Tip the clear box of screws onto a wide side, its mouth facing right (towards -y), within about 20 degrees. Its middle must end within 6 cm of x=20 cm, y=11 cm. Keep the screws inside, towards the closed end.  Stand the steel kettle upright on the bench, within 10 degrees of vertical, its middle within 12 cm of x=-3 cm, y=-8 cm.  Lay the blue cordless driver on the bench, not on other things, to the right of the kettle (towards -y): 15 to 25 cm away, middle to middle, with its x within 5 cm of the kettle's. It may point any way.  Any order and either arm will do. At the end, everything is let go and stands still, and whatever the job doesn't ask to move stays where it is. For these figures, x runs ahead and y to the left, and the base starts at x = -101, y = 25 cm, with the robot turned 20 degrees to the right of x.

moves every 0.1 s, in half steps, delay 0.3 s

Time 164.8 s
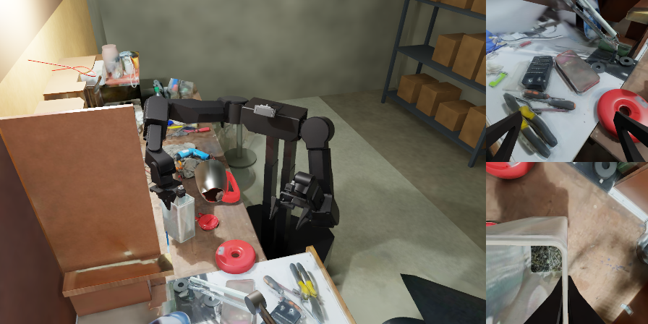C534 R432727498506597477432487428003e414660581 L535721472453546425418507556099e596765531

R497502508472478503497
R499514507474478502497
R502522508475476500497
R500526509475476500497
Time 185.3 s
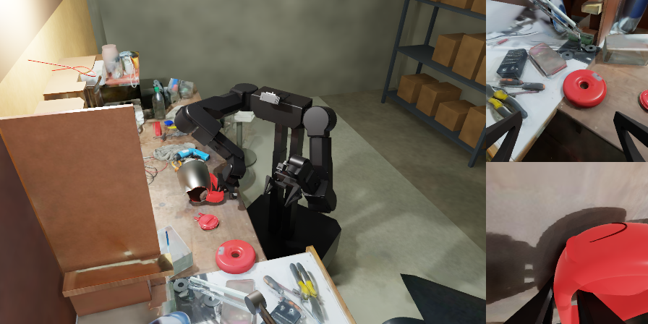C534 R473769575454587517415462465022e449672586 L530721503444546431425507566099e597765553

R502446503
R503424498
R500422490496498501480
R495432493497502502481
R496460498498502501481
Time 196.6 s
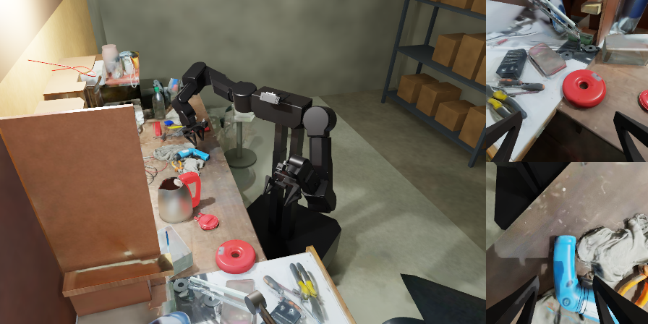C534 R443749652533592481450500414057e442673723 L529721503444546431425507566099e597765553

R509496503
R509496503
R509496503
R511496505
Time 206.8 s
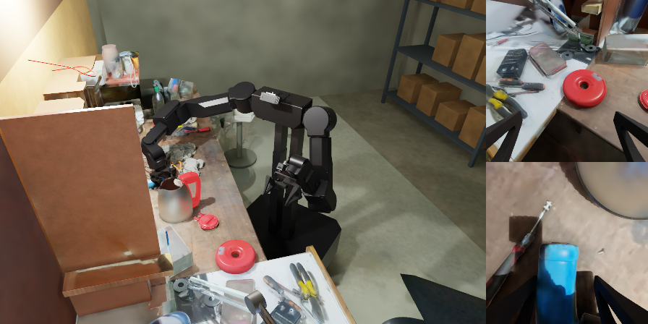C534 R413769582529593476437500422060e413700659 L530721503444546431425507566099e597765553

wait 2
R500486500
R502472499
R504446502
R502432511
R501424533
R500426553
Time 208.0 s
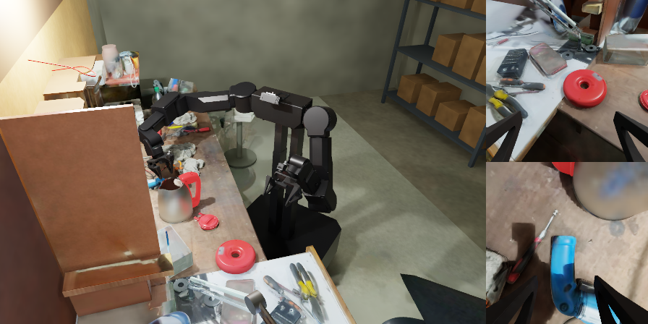C534 R411752586528593475436499423060e413690665 L530721503444546431425507566099e597765554

R510474556
R511480548
R511484541
R511488534
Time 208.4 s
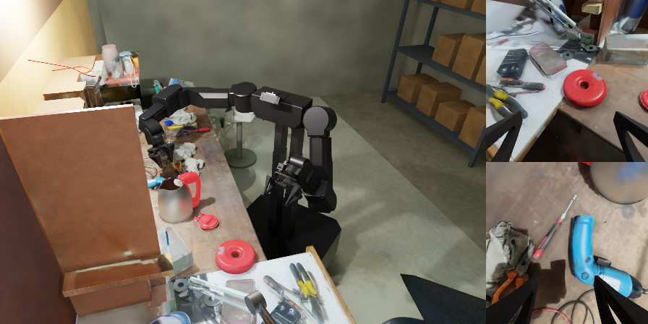C534 R411745598528593476436499423060e414685676 L530721503444546431425507566099e597765554

R512490528
R511490524
R511490524
R510490522
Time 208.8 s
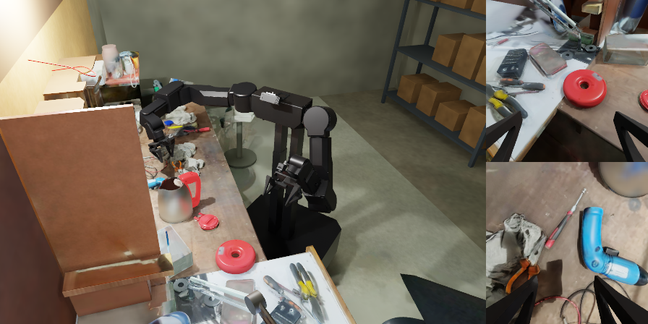C534 R410743605528593476436499423060e416683682 L530721503444546431425507566099e597765554

R510492522
R510492522
R510494518
R511496512
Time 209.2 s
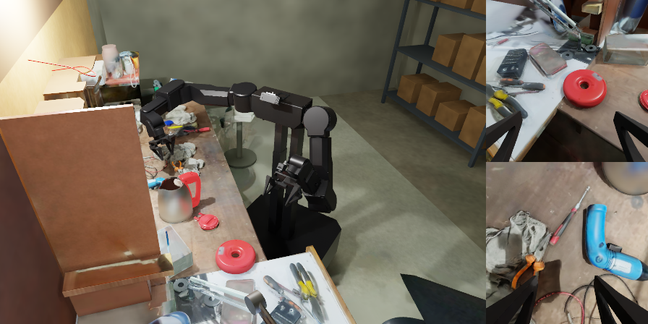C534 R410741607528593476436499423060e417682684 L530721503444546431425507566099e597765554

R511498509
R511498509
R511498509
R511498509
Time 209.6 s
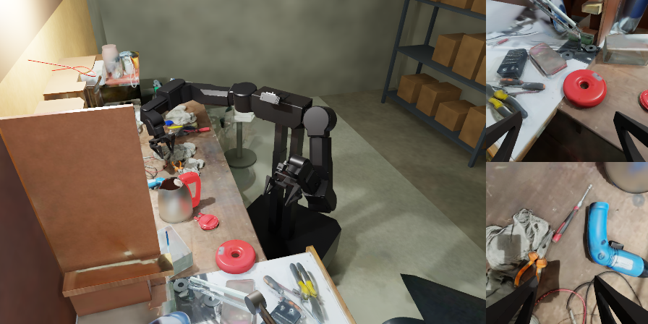C534 R410741609528593476436499423060e417682686 L530721503444546431425507566099e597765554

R511498509
R507500507
R505500504
hold
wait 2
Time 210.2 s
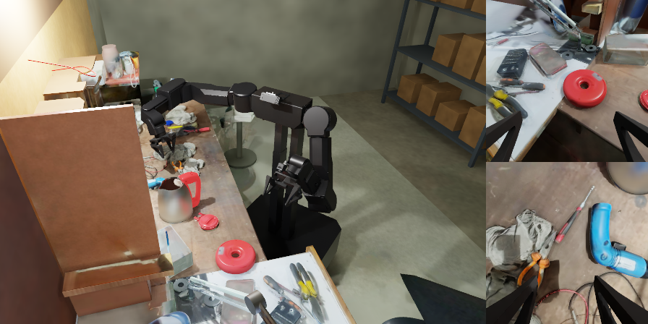C534 R411741610529593476437499423060e417682687 L530721503444546431425507566099e597765554

hold
hold
hold
hold
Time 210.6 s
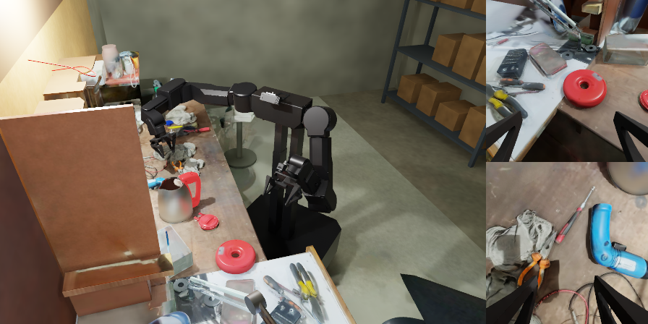C534 R411741610529593476437499422060e417682687 L530721503444546431425507566099e597765554

hold
hold
hold
hold
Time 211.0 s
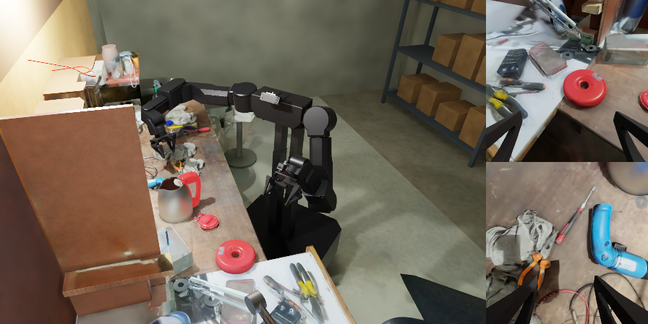C534 R412740610529593476437499422060e417682687 L530721503444546431425507566099e597765554

hold
hold
hold
hold
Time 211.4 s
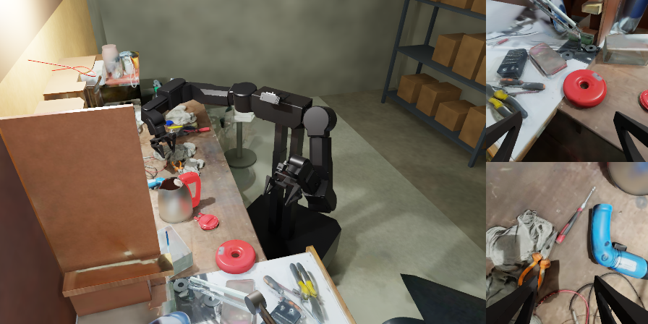C534 R412740610529593476437499422060e417682687 L530721503444546431425507566099e597765554

done
